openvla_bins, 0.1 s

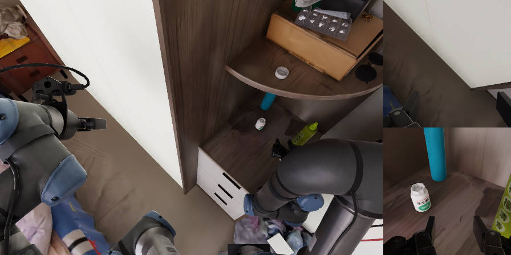R 390 62 967, 5 -55 83, 100 9 0, 47. L -298 -7 647, 2 0 100, 100 -2 -2, 88. Camera 985, 0 -46 -89

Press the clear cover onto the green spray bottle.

131 142 129 127 127 123 120 128 128 128 128 128 128 255
